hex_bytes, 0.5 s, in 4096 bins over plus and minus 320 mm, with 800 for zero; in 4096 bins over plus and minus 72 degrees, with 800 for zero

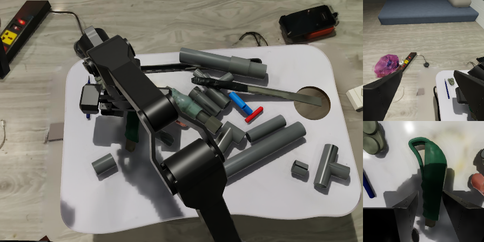R -113 819 316, 3 100 -3, 100 -3 -7, 35. L -348 539 333, 0 61 79, 100 -1 1, 86. Camera 840, 0 94 34, 100 0 0

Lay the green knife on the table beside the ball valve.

7FD8017FF7FA7FA7F05B6800800800800800800000
